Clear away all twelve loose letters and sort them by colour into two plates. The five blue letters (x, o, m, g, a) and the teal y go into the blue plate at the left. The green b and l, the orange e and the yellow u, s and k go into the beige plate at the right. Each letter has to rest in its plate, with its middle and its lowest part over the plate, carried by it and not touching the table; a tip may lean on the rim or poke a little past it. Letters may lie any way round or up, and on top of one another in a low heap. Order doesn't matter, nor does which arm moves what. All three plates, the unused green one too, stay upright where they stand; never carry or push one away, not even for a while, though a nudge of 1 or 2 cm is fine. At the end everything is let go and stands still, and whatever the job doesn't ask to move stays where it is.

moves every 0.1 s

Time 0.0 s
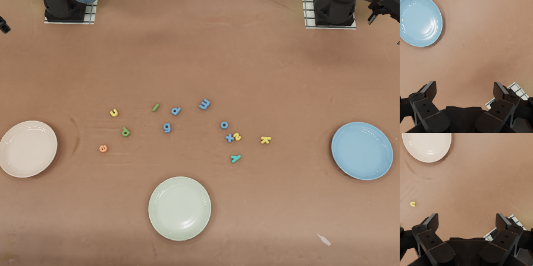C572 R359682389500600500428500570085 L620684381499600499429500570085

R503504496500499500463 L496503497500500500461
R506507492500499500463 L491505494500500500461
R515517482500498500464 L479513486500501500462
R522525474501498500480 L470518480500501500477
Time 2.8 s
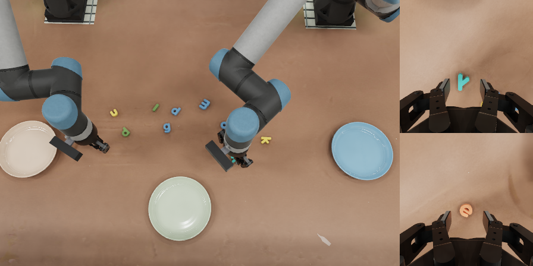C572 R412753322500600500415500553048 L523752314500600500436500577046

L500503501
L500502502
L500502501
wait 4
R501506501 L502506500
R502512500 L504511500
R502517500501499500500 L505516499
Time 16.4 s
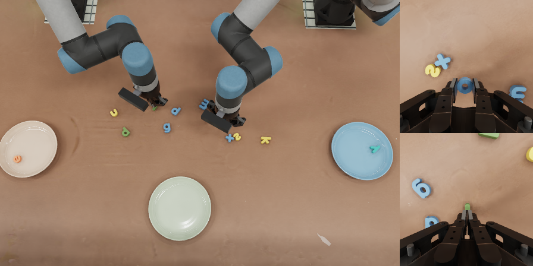C572 R455755361500600500416500554001 L517755344500600500414500551023

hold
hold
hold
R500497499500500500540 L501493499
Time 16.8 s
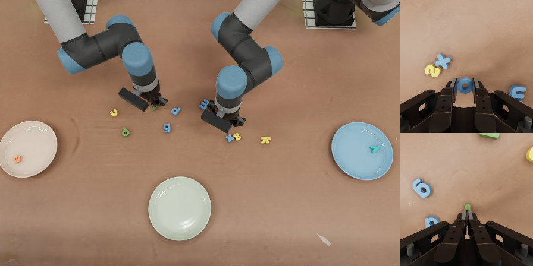C572 R456755361500600500416500554001 L517755344500600500414500551023

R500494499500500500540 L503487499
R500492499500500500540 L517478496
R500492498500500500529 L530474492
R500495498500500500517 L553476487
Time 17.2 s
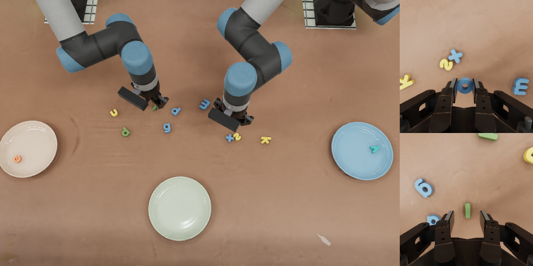C572 R456753361499600501416499554041 L524747342500600500414500551023

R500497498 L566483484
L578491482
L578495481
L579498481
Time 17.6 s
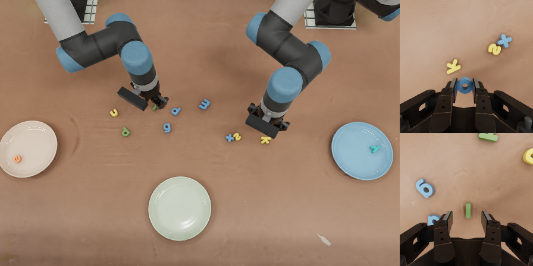C572 R456753360499600501416499554044 L551744335500600500414500551023

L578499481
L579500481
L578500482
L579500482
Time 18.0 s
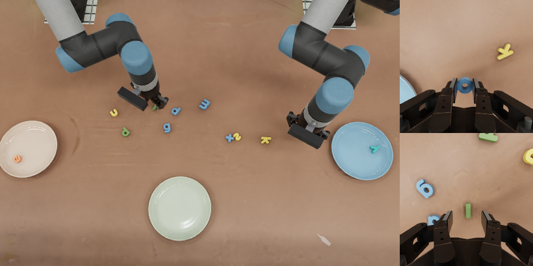C572 R456753360500600501416499554044 L580744328500600500414500551023

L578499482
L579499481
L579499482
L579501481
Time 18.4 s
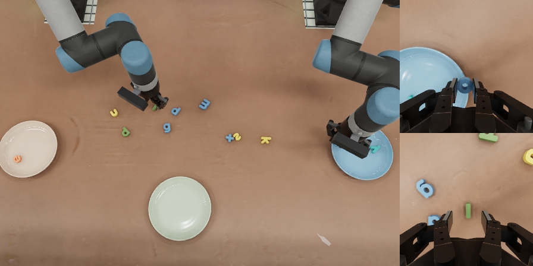C572 R456753360500600501416499554044 L608744322500600500414500551023

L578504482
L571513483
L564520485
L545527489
